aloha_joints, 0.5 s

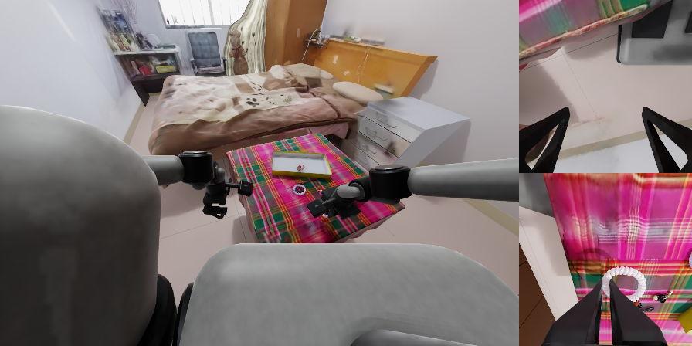R joints -78 72 -105 -130 -6 31 -48, 306 -198 64, -1 0 -100, 95 31 0, 9. L joints -52 74 -75 -142 -6 58 -58, 334 181 81, -4 -1 -100, -100 -1 4, 89. Torso joints 333. Base. Camera 68 57 535, 68 -1 -73, 0 -100 1
[-0.910, 1.287, -1.302, -2.479, -0.111, 1.018, -1.006, 0.99, -1.368, 1.254, -1.824, -2.265, -0.106, 0.544, -0.842, 0.10, 0.333, 0.000, 0.000, 0.000]

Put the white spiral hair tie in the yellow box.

[-0.910, 1.287, -1.302, -2.479, -0.111, 1.018, -1.006, 0.99, -1.288, 1.048, -1.622, -2.063, -0.055, 0.555, -0.850, 0.00, 0.333, 0.000, 0.000, 0.000]
